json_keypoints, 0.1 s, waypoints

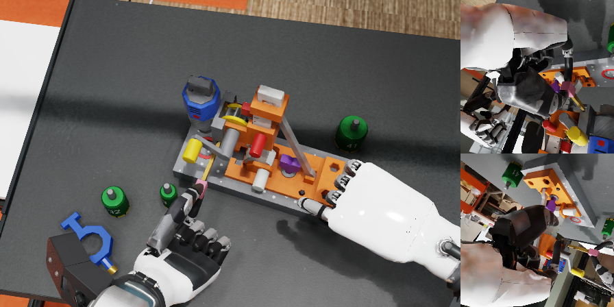R 313 -99 130, 32 56 -76, 14 77 62, 27, tips 10 83 183, 0 126 182, -11 82 116, -28 85 117, -46 87 119. L 328 38 110, 97 -24 1, 0 4 100, 12, tips 6 -87 181, -4 -118 178, -16 -84 118, -33 -83 117, -51 -87 118. Camera 93 -33 765, 40 6 -91, 14 -99 0
{"right": {"points": [274.3, -165.6, 221.8, 310.0, -116.8, 115.4, 316.4, -80.3, 144.9], "thumb": [10.5, 83.4, 182.7], "index": [-0.3, 125.7, 182.4], "middle": [-10.7, 82.2, 116.2], "ring": [-28.1, 84.6, 116.9], "little": [-46.0, 86.9, 118.8]}, "left": {"points": [211.4, 67.1, 108.2, 327.8, 38.8, 125.8, 327.9, 37.5, 93.5], "thumb": [5.8, -87.4, 181.4], "index": [-4.1, -118.3, 177.6], "middle": [-15.7, -83.5, 118.1], "ring": [-33.0, -83.1, 116.6], "little": [-50.8, -86.7, 117.7]}}

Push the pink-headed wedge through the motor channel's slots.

{"right": {"points": [274.7, -165.6, 222.1, 309.4, -119.9, 113.2, 316.8, -77.5, 147.1], "thumb": [10.5, 84.4, 182.4], "index": [-0.3, 124.6, 182.1]}, "left": {"points": [217.2, 64.4, 108.7, 333.9, 36.7, 119.5, 333.8, 35.8, 99.6], "thumb": [5.8, -86.6, 181.7], "middle": [-15.6, -83.6, 117.9]}}
